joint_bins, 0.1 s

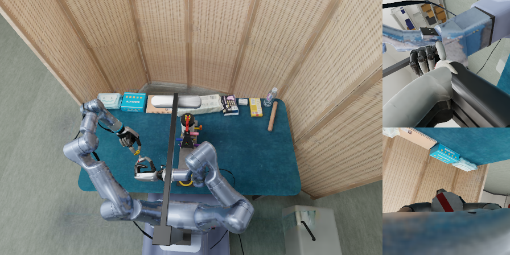R joints 141 -85 156 120 134 81 -97, 238 213 317, 85 39 -35, -49 83 -27, 42, tips -11 99 123, -23 130 147, -29 85 92, -45 83 82, -60 78 70. L joints -80 -47 9 -52 4 -84 10, 281 246 322, -82 -54 -19, 38 -25 -89, 29, tips -2 93 116, 16 117 143, 19 65 66, 34 65 59, 50 71 53. Camera -83 -48 1322, 46 2 -89, 5 -100 0

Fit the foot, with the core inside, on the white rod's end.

128 128 128 128 128 128 128 0 128 128 128 128 128 128 128 128 128 128 128 128 128 128 128 129 127 127 128 127 127 129 0 128 128 128 128 128 128 128 128 128 128 128 128 128 128 128
